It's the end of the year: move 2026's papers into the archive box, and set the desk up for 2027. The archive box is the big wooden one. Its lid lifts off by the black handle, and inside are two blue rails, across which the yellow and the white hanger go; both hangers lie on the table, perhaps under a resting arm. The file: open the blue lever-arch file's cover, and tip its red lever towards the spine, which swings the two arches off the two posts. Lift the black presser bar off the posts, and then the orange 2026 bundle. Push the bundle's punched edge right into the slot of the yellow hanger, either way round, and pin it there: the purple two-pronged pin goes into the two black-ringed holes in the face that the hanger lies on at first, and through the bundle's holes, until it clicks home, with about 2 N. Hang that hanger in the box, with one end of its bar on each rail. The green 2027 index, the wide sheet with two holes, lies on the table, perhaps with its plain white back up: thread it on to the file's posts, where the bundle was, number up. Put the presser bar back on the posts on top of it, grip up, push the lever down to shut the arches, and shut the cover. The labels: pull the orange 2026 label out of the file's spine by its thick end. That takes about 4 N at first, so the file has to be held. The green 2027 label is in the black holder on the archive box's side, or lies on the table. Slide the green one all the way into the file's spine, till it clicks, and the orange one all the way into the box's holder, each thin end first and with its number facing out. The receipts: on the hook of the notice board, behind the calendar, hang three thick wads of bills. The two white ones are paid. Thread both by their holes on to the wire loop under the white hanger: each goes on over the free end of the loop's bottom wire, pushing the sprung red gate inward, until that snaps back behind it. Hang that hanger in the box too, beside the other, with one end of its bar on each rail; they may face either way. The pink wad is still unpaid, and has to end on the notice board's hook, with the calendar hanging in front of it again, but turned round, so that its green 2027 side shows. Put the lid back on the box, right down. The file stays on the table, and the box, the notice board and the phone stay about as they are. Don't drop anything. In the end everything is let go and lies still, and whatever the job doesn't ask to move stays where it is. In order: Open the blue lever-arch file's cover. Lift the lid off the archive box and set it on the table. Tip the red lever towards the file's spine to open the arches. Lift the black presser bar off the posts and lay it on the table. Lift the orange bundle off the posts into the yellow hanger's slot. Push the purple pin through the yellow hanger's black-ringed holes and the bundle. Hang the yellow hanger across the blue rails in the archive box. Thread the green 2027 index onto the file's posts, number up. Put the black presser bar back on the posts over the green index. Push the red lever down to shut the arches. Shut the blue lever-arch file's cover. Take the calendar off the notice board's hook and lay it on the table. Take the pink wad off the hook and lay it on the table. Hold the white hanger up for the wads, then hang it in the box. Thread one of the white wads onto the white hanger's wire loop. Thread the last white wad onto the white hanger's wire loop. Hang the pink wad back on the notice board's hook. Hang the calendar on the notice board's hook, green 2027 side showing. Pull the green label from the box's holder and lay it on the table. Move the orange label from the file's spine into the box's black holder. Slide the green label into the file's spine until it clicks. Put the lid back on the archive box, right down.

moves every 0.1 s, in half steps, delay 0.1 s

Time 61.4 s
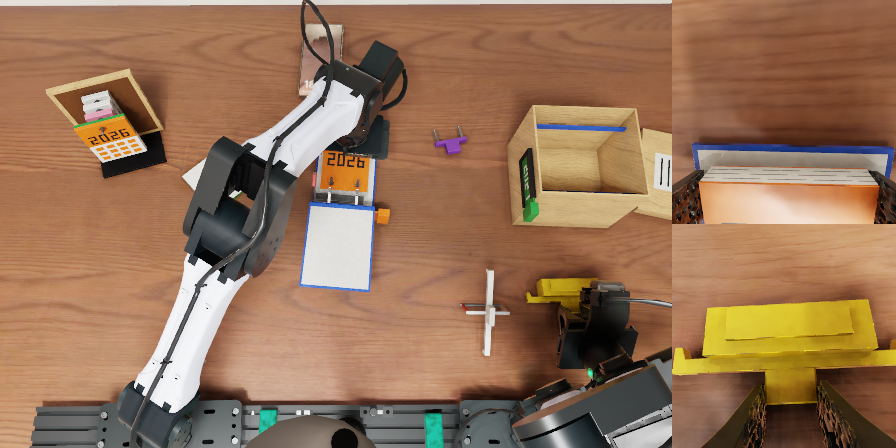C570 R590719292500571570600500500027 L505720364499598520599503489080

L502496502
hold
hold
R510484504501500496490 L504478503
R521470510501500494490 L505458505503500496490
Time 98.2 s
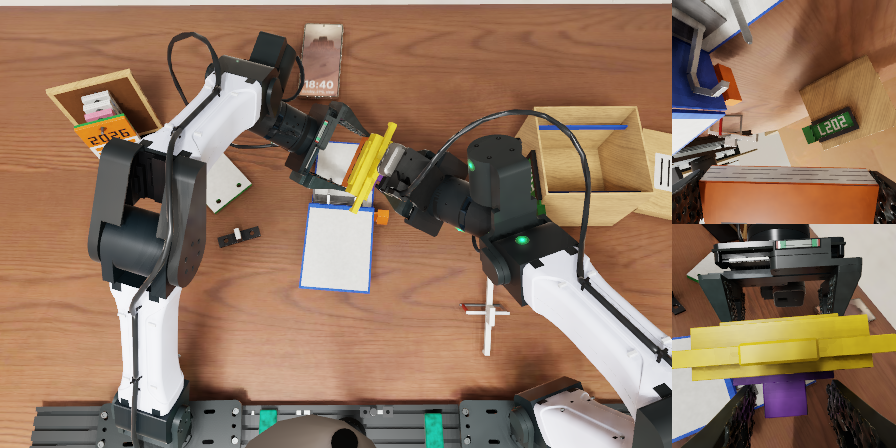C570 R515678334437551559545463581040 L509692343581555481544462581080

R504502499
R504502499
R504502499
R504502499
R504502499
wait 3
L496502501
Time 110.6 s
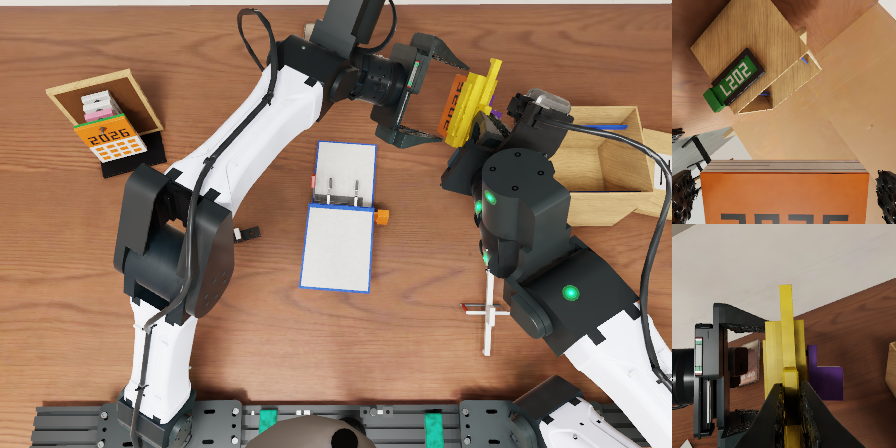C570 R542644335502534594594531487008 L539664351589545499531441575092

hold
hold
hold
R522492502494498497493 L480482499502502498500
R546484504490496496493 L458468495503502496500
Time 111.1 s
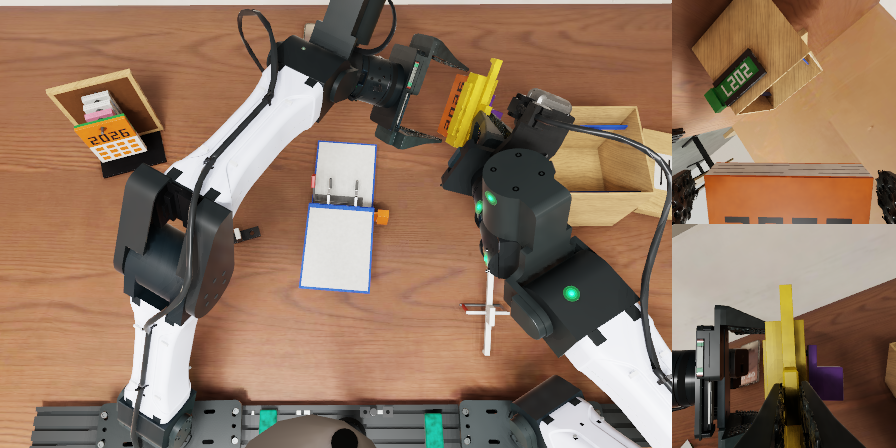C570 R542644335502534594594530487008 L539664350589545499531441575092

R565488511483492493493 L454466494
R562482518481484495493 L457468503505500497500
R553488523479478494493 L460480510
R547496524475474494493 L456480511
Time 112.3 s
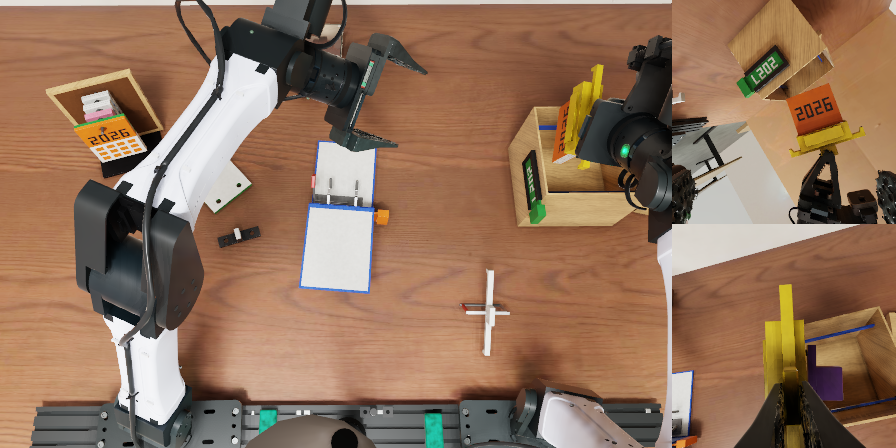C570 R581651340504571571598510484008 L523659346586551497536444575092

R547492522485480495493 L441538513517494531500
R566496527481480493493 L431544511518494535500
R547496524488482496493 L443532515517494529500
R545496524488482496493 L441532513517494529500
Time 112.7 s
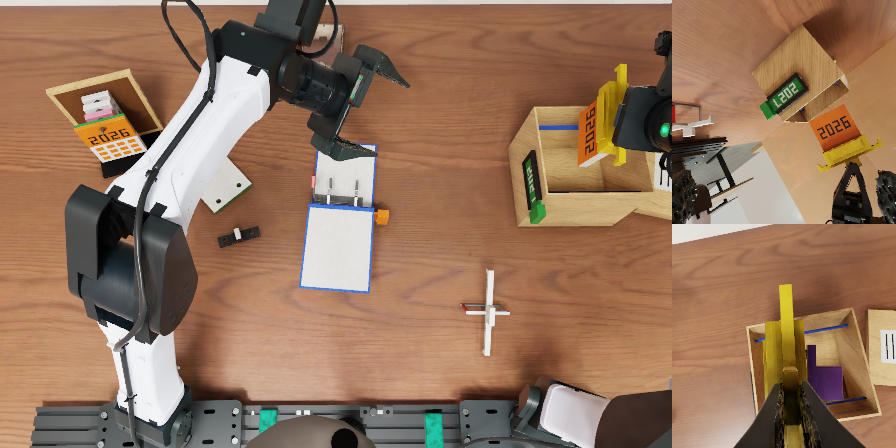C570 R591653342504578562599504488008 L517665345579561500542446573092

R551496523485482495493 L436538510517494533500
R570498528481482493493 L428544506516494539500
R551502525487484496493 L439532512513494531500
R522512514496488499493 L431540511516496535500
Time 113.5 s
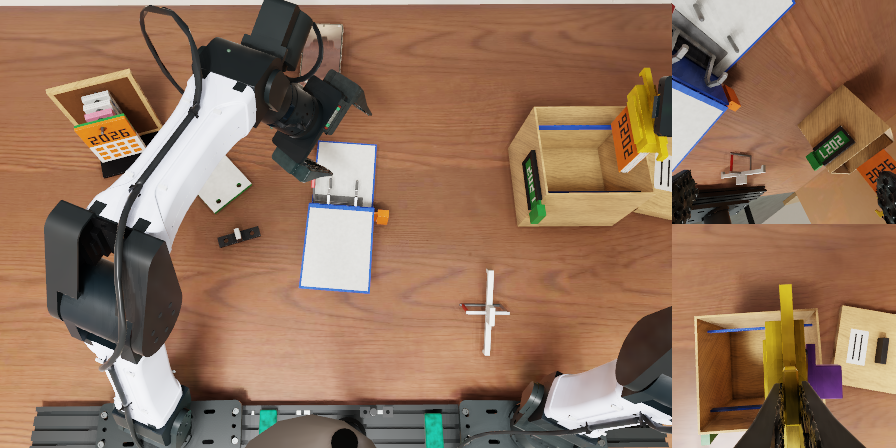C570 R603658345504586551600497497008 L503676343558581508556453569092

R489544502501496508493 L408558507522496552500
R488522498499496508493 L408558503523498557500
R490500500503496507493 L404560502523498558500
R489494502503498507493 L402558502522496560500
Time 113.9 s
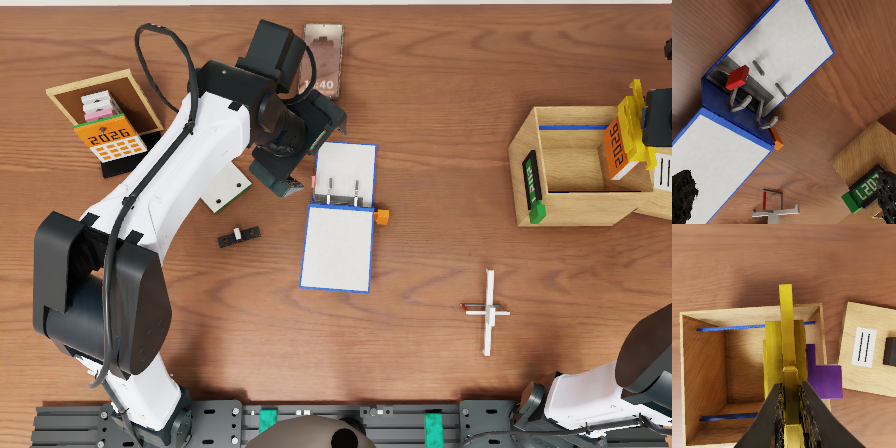C570 R604665346504586550600497497008 L493685341540590515564461566092

R489496502503498507493 L422538507518496548500
R490496500503498507493 L422536507518498548500
R490496500503498507493 L420538505520498550500
R490496500 L433532503513498543500
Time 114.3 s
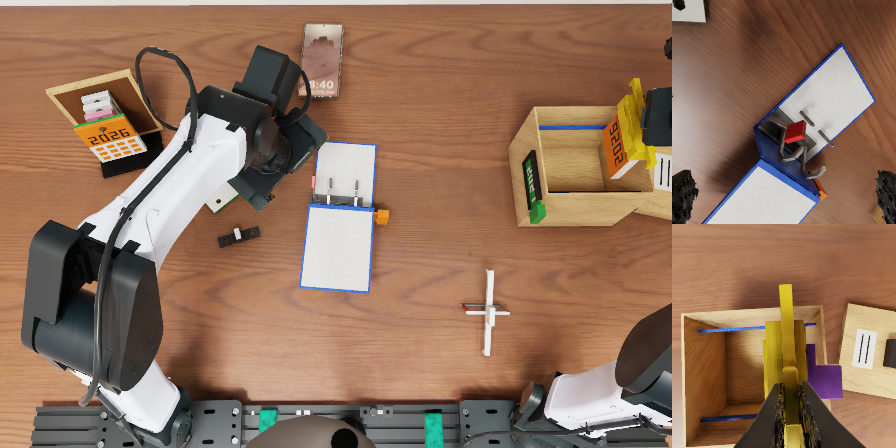C570 R603665346503586551600498498008 L482692340520595523570470564092

R492498501 L427534500513498547500
R494498499 L420538503516498549500
L431532501513498543500
L425530500515498547500
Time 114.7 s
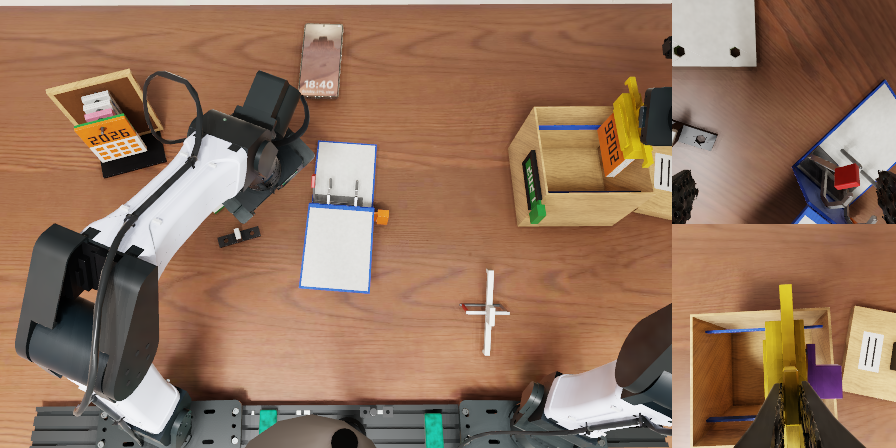C570 R602664346501586552600500499008 L473699339502596528574480564092

L421530501518498550500
L431524499513498543500
L431526501509498544500
L438524508509498542500
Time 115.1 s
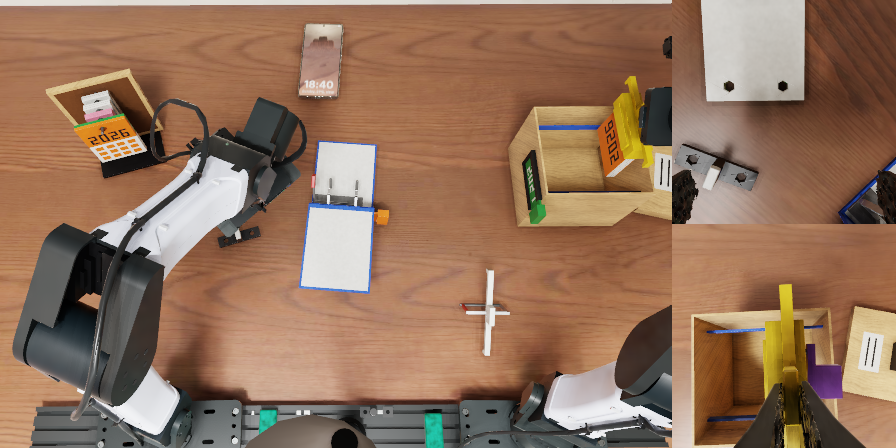C570 R602664346501586552600500499008 L465705338486593533576488564092

L437530504507498542500
L443532499504498539500
L454526498501498533500
L463518502498498524500
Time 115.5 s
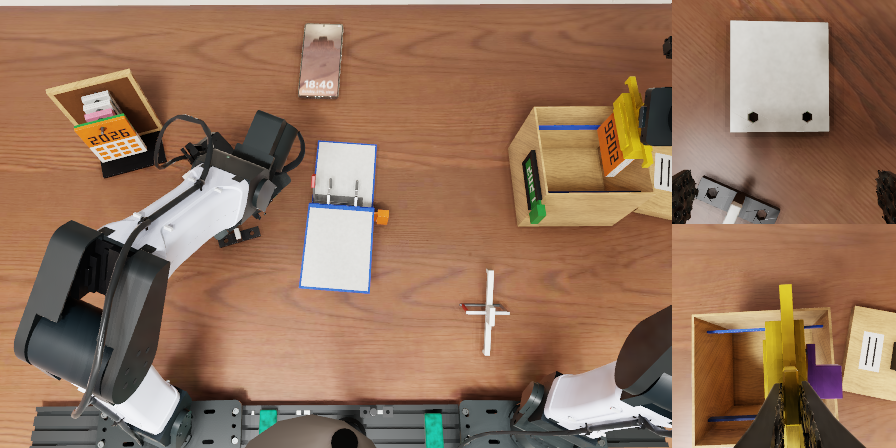C570 R602664346501586552600500499008 L459708338475589538576494564092

L469514505497498518500
L470518507498498514500
L472522512498496512500
L470526511498496512500
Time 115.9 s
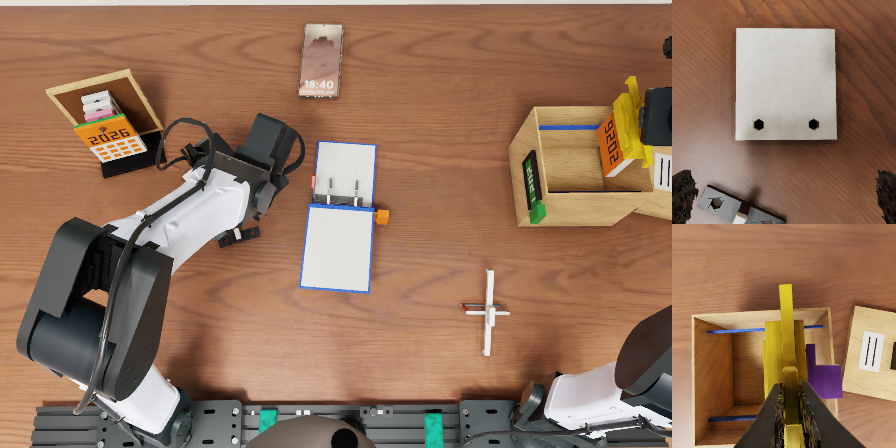C570 R602664346501586552600500499008 L458708339473588539577495564092

L468526511496496512500
L470526511496496512500
L474528510496496512500
L478528513498498512500
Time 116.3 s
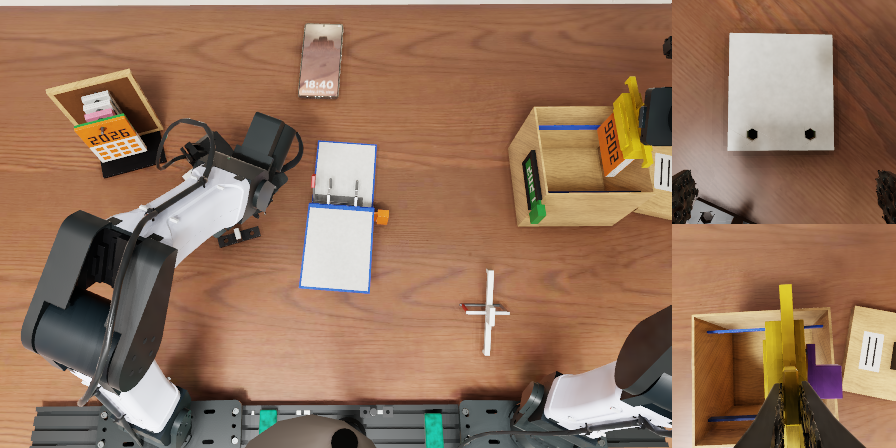C570 R602664346501586552600500499008 L457710341473588540576494564092

L478524511498498512500
L475518504496498512500
L474516500496496512500
L473516502496496512500
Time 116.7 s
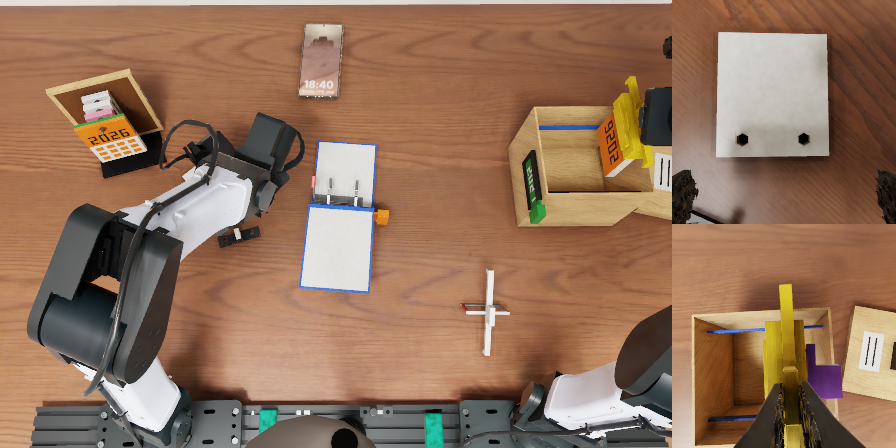C570 R602664346501586552600500499008 L458712342473587541576493564092

L474516500496496512500
L474516500496496512500
L478512500496496512500
L484506501499498508500
L489500502
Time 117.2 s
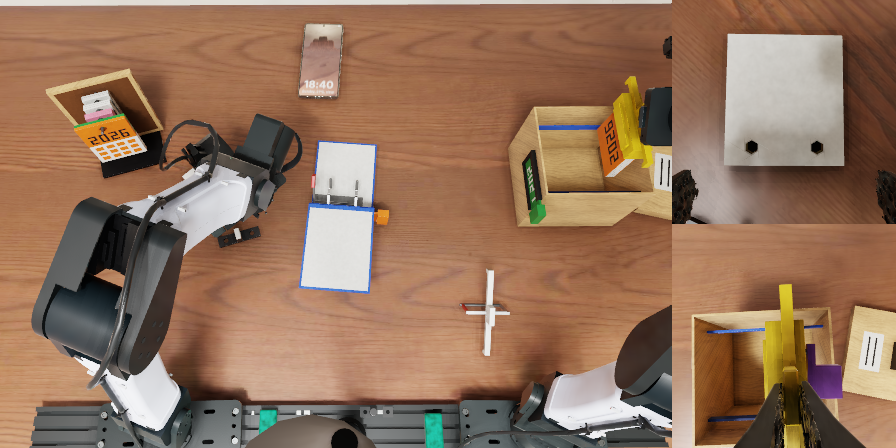C570 R602664346501586552600500499008 L456714342470587539576497565092

L495496503
hold
hold
hold
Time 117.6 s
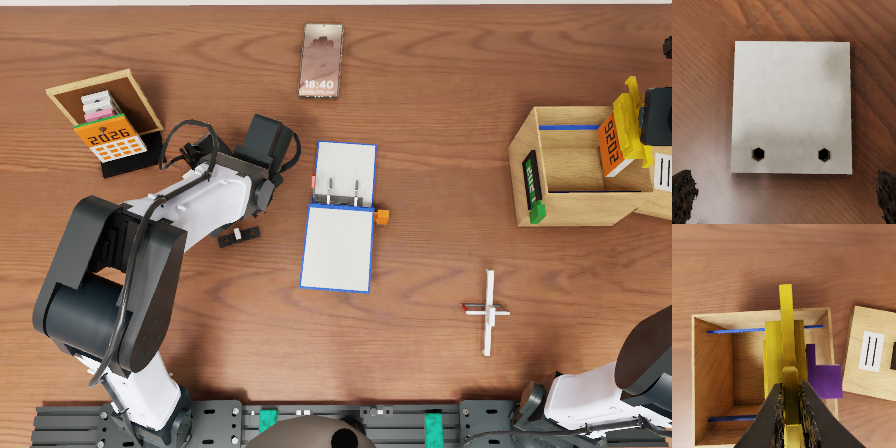C570 R602664346501586552600500499008 L454714342468586539576498565092

hold
R505506497 L499510508
R507510493500502498493 L498518514500502500500
R507508495 L498518512
R508500499 L498518510
R510494504 L498514512
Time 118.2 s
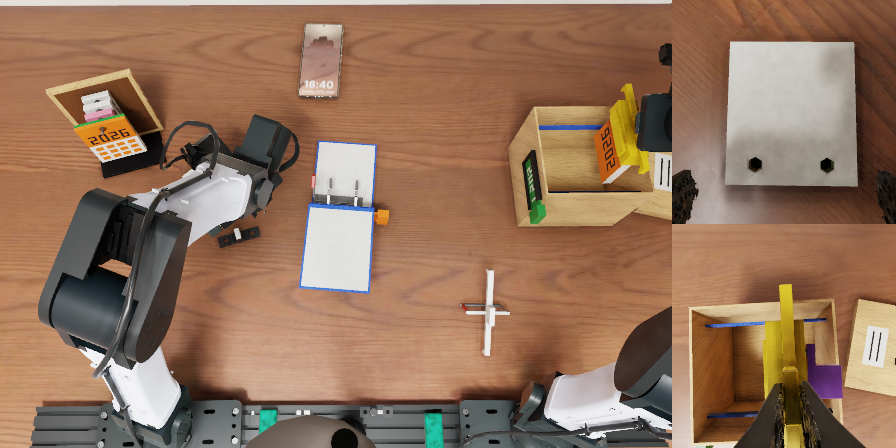C570 R602666345500586550600501498008 L454716343468586539576499565092

R508494503 L498516510
R508494503 L496516510
R508494503 L497516508
R506496503 L497516508
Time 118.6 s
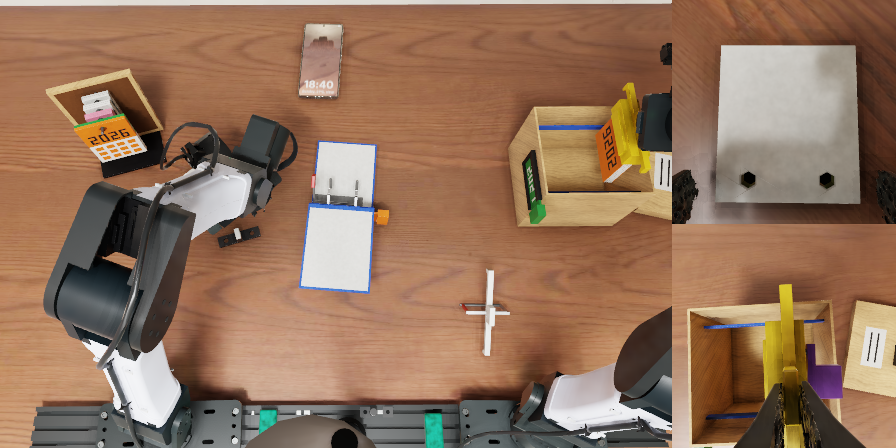C570 R602666345501586551600500498008 L453718345468586539576499565092

R504498501 L497516506
L500512502
L502508500
L502506500
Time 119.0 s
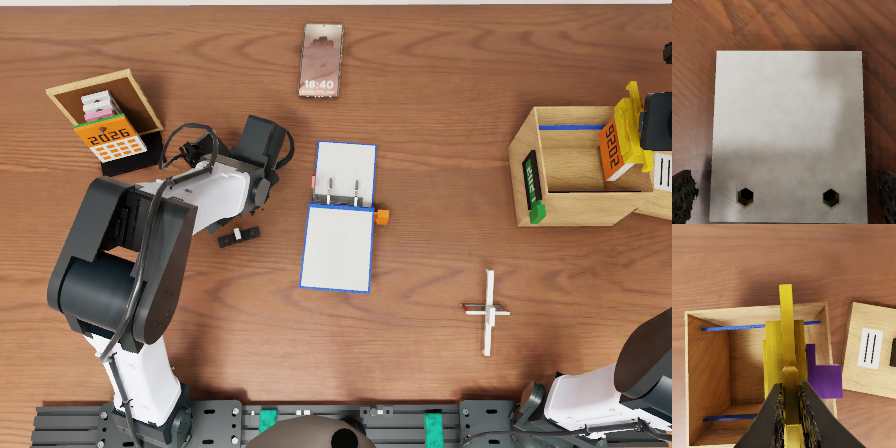C570 R603666345502586552600500498008 L452720346467586539576499565092

L504506501
L504506501
L504506499
L504504499
L504504499
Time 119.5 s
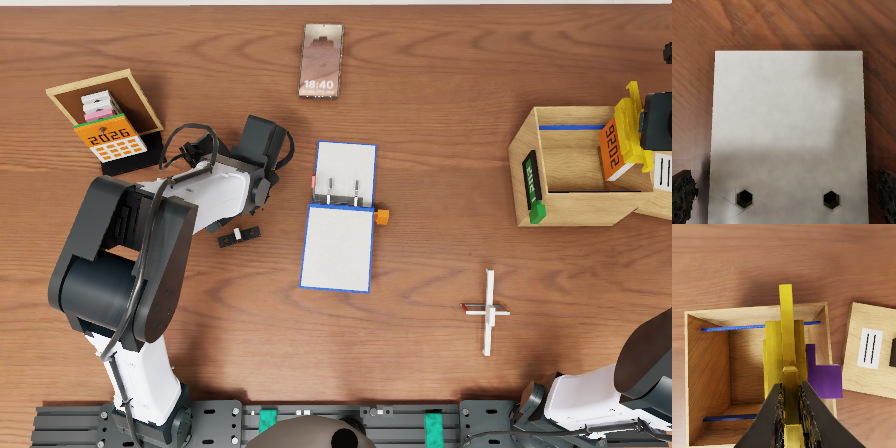C570 R603666345502586552600500498008 L452720346467586539576499565092

L502504498
hold
hold
hold
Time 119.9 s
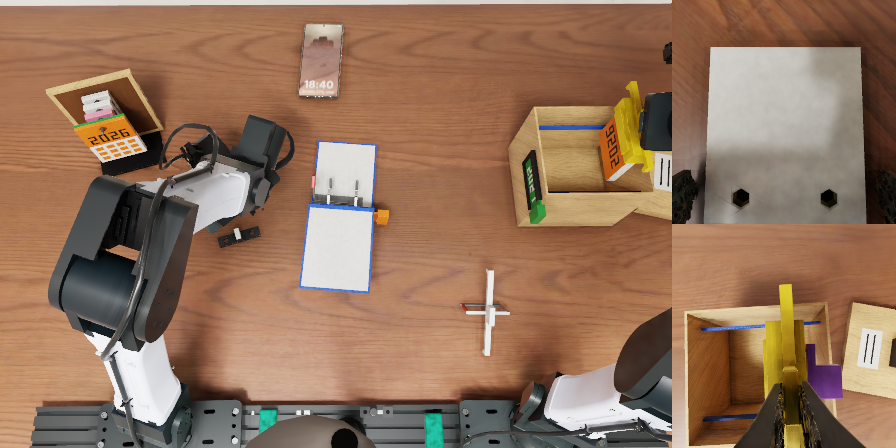C570 R603666345502586552600499498008 L452720346468586539576499565092

R493512505502498500493 L500500498500500502460
R489526508502496500493 L498500498500500502460
R487548504 L498500498500500502460
R490562500 L498500500500500502460
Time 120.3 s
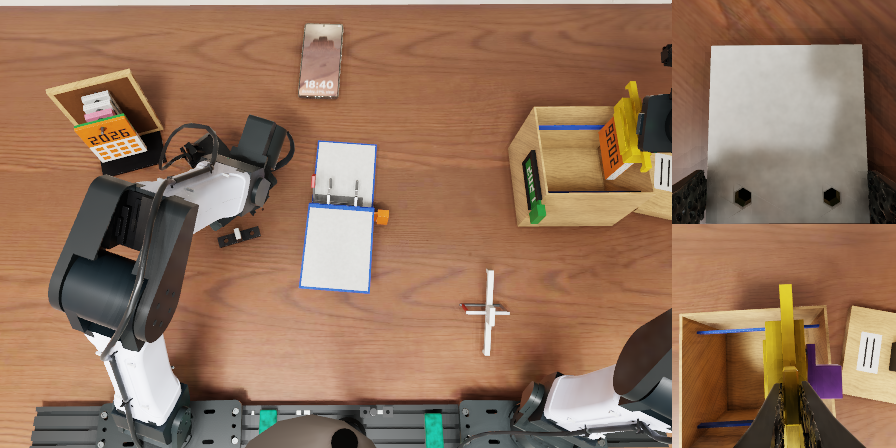C570 R603668346502585553600498498008 L452721346469586539576498565079

R490572498495498505493 L498500500500500502460
R490570498493498505493
R492562501493498505493
R491552503493498505493
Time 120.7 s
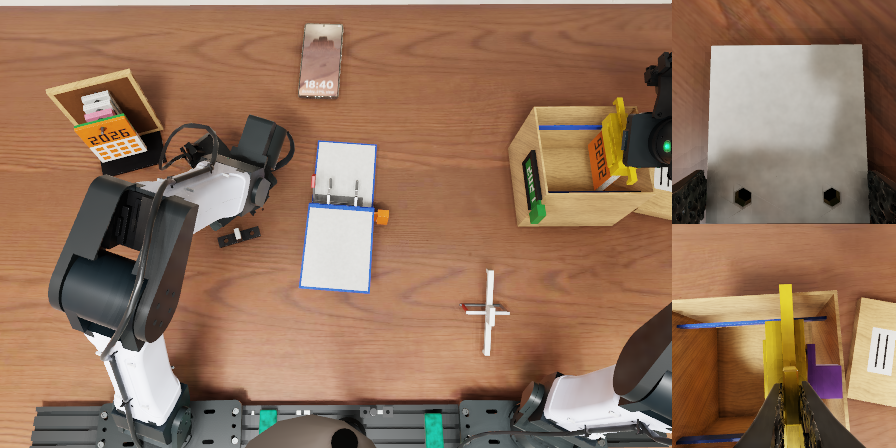C570 R603677345502585553600499498008 L452721346469586539576498565079

R491552503493498505493
R493554503493498505493
R492548501493498507493
R492546501493498507493
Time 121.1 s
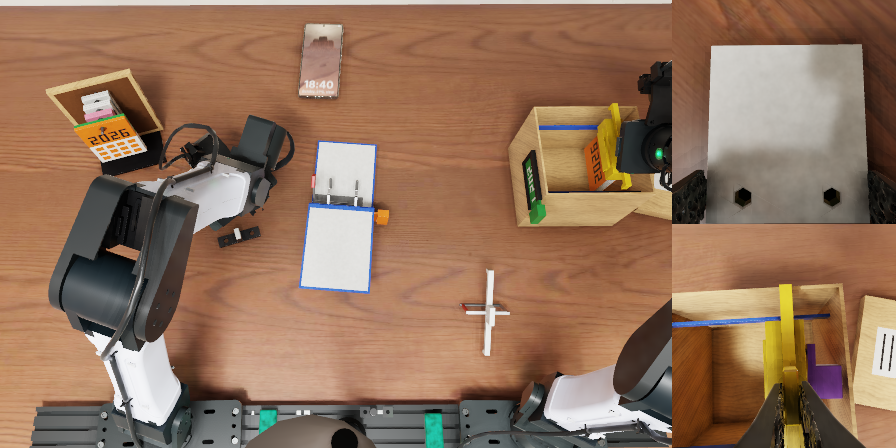C570 R603682346503584554600498498008 L452721346468586539576499565079

R491542503495498505493
R491544503495498505493
R492542499493498505493
R492540501495498505493
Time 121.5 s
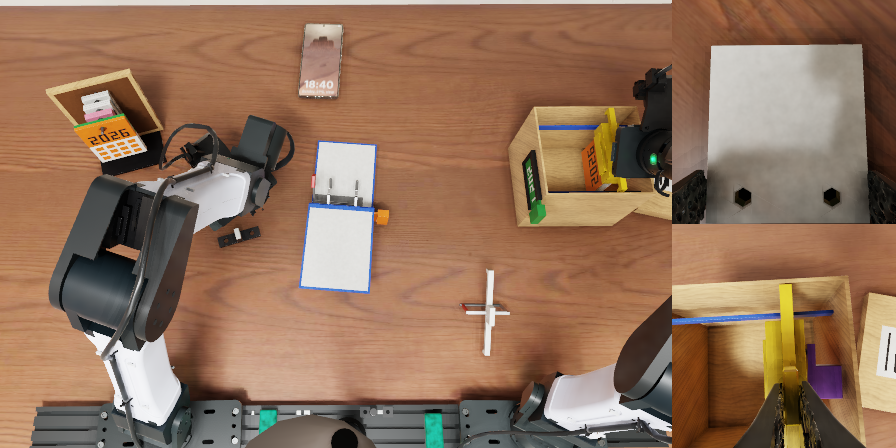C570 R603684345503584554600498498008 L452721346468586539576499565079

R491540503495498503493
R492542501495498503493
R492538501493498505493
R492532501493498505493
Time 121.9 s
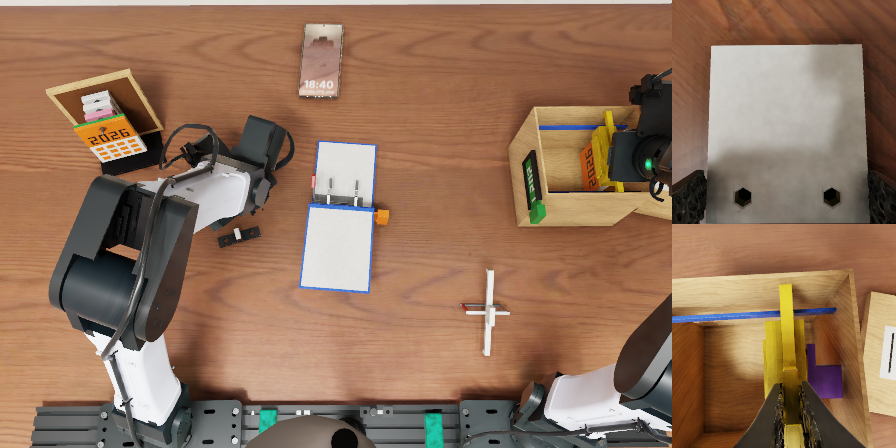C570 R603687346503583555600497498008 L452721346468586539576499565079

R491528503493498505493
R492526501493498505493
R492528501493498505493
R491526503493498505493
R492522501495498505493
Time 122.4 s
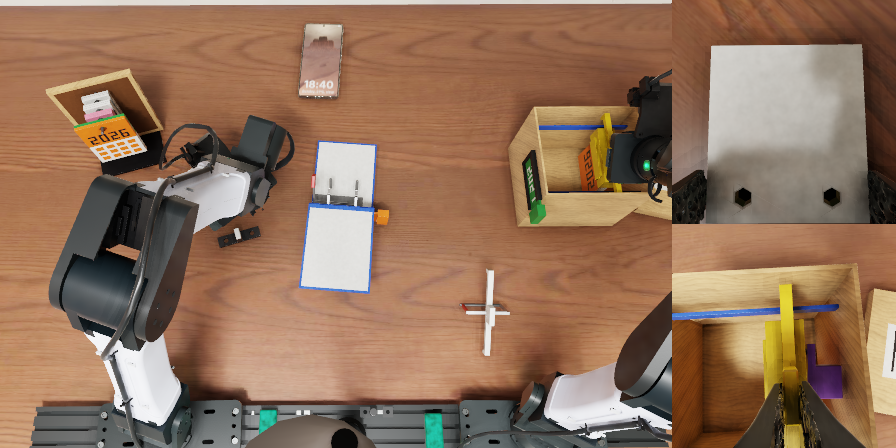C570 R603688345503584554600498498008 L452721346468586539576499565079

R491512503
R493504503
R493502503
R493502503
R493502503
R493502503
R494502501
R496502501
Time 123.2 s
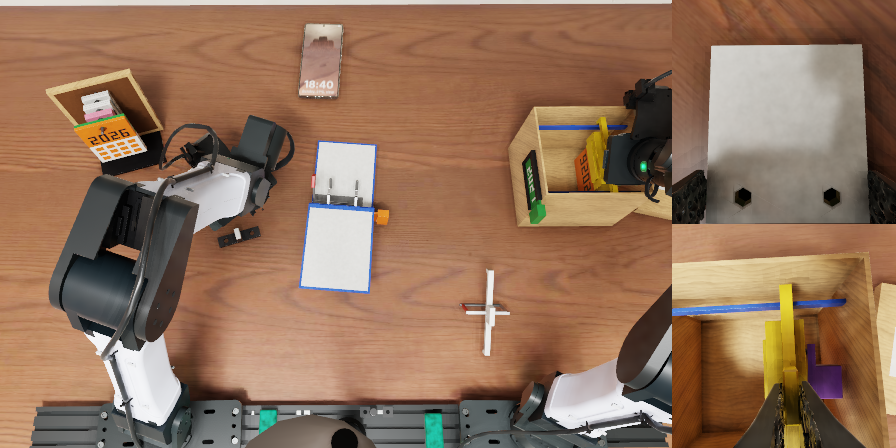C570 R603690345502585553600499498008 L452721346468586539576499565079

hold
hold
hold
R498502500500500500518 L505482509504500499490
R498502500500500500518 L508468515507500497490
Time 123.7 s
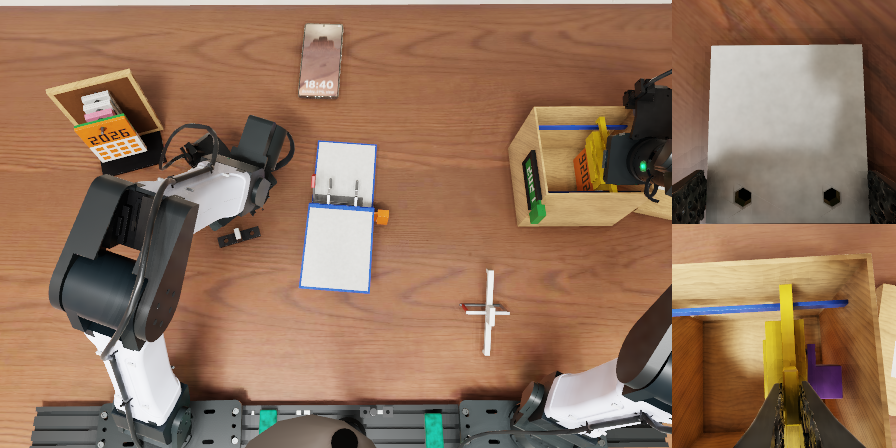C570 R603690346501585553600499499009 L452721346468586539576499565079

R500502500500500500514 L511458522511500496490
R507498497 L512452526513500494490
R509498495 L512450526515500494490
R509498495 L511448520513500494490
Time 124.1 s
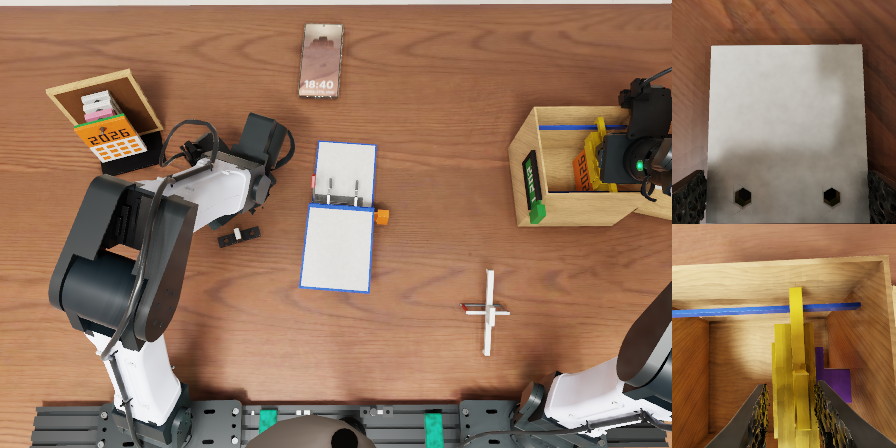C570 R601691346499585553600501500025 L452720346467587538576501565079

R509498495 L508450513509500495490
R509498495 L507452509507500497490
R509498495 L506454511509500495490
R507498497 L506452511509500495490
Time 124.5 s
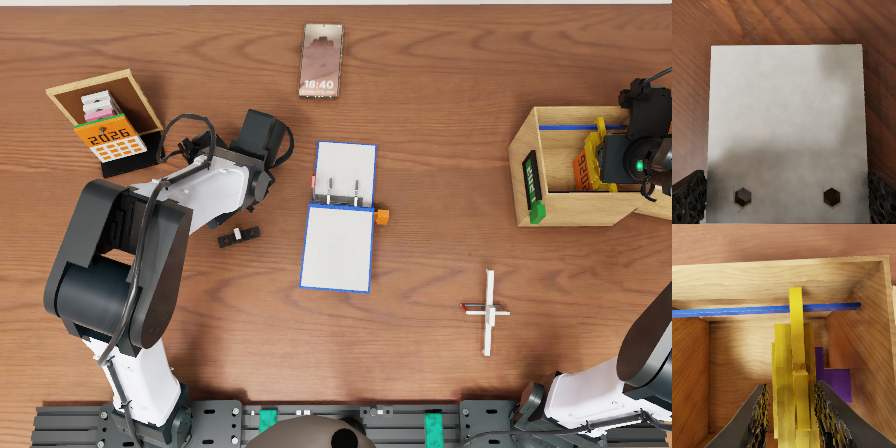C570 R601691346499585553600501500025 L452717345466587536576503565079

R505498497 L507454509509500495490
R504498499 L508458513511500496490
R502496498 L509462518513500494490
R502496500 L509466518511500494490
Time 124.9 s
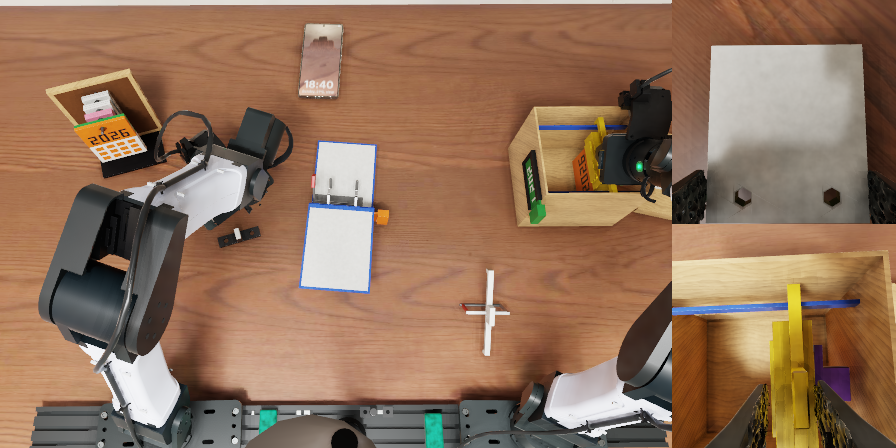C570 R602691346500585553600500500025 L451716343466587535576504565079

R502496500 L509466518511500494490
R500496500 L509466518511500494490
R500496500 L509466520511500494490
R500496500 L508472515511500496490
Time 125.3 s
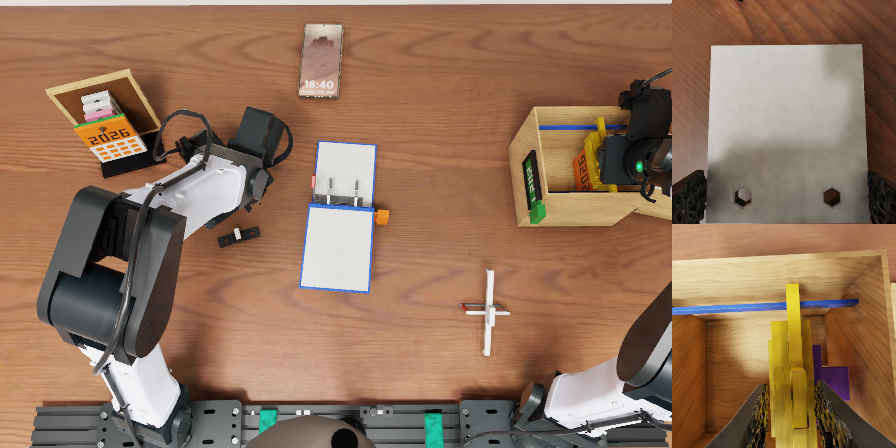C570 R602691346500585552600500500025 L451714344467587536576503565079

R500496500 L505484509507500497490
R500496500 L504496503
R500496500
hold
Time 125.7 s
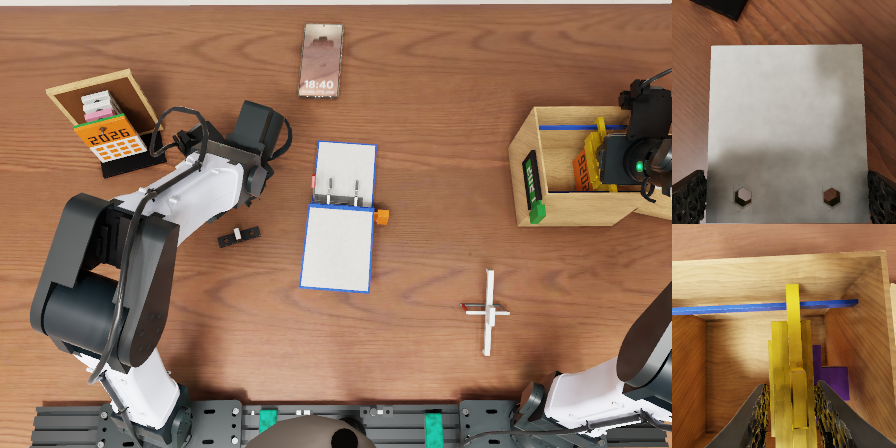C570 R602691346500585553600500500025 L452711346468586539576499565079

hold
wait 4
R503470507504500499500 L506506491499502494490
R504440511509500495500 L511508482498504488490
R506432513509500493500 L512510476494506485490
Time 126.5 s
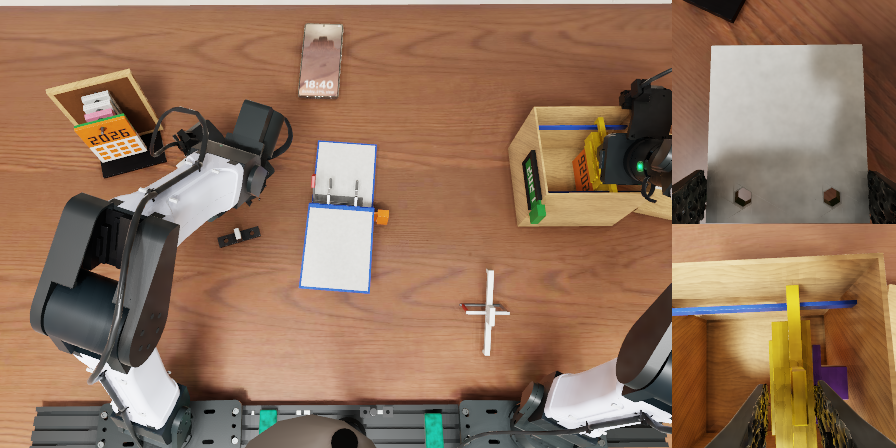C570 R601690345500585553600500500025 L453711347469586541576497565079

R511428518511500494500 L523502469496510475490
R512438512507502497500 L537494472500514465490
R513430504 L545484473501516458490
R516410503505502497500 L549480476502518454490
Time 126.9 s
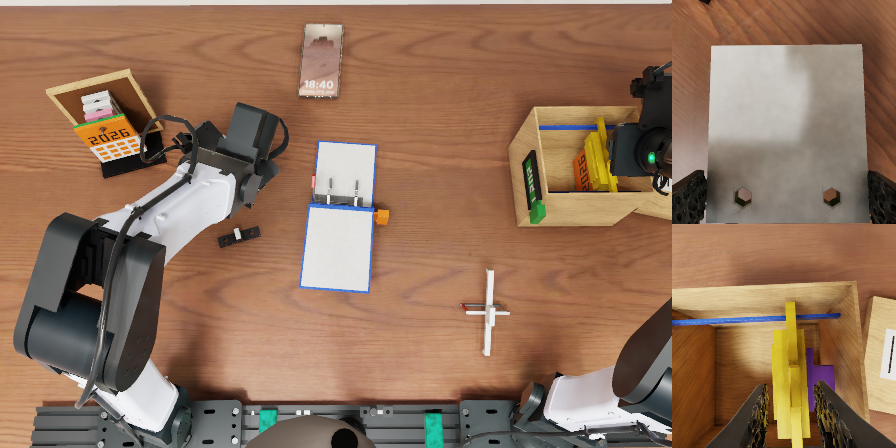C570 R602682345501584554600499499025 L458707345483587545577483561079

R515420509509500493500 L533496475497514467490
R484428514509498506540 L529502474495512469490
R452442508503498521540 L529504474495510469490
R435442512501498531540 L531500475495510467490
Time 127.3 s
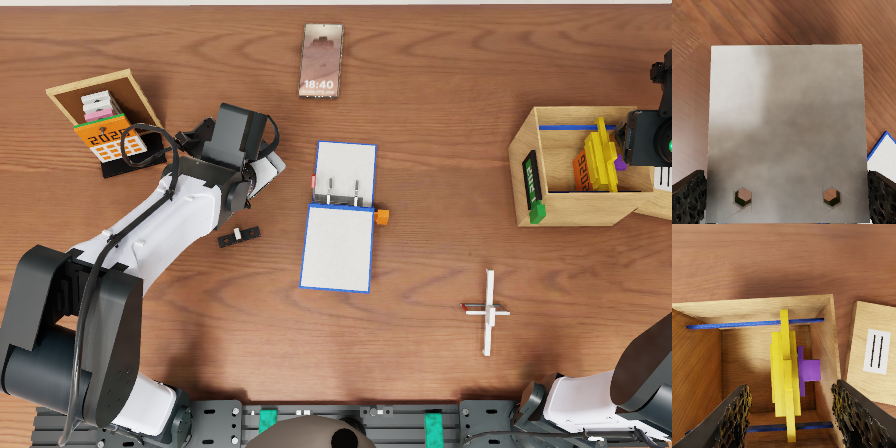C570 R602673344502584554600500498055 L464702345502587550576466556079

R418442519504498539529 L539490474498512461490
R404448519504498547518 L545486475499514455490
R422464518504498539500 L533496475498512465490
R421480509501500541500 L537494474496514463490
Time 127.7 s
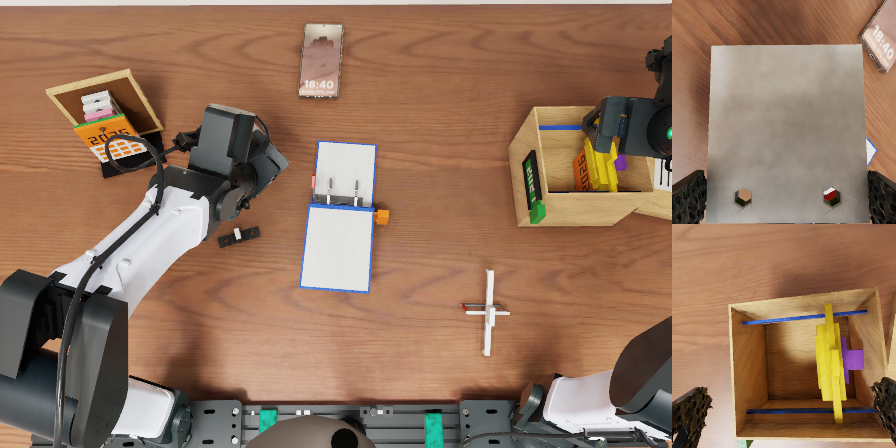C570 R592667344488584552599516497093 L470697345520582554571450550079

R413494502496500546500 L541492470497516459490
R425498500495498540500 L533496473495512467490
R415498498494498546500 L537492472496514463490
R405494500496498550500 L543488473499516459490
